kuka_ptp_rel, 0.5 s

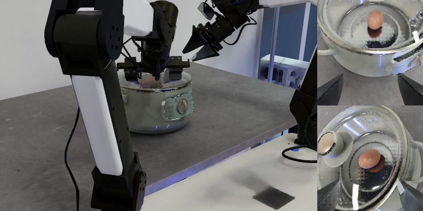R joints 5 73 62 -36 -32 11, 339 -182 200, 50 57 -65, 25 -82 -52, 61. L joints -57 72 56 -27 -19 -14, 249 34 182, 61 -40 -68, -55 -84 -1, 59. Camera -471 596 457, 73 -59 -35, -63 -78 0

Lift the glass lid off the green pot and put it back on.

R: PTP_REL {A1 21.76, A2 8.75, A3 17.27, A4 -8.67, A5 25.03, A6 -8.42}
R: GRIP(70.7)
L: PTP_REL {A1 6.98, A2 -0.42, A3 2.84, A4 -5.53, A5 9.78, A6 7.37}
L: GRIP(61.8)
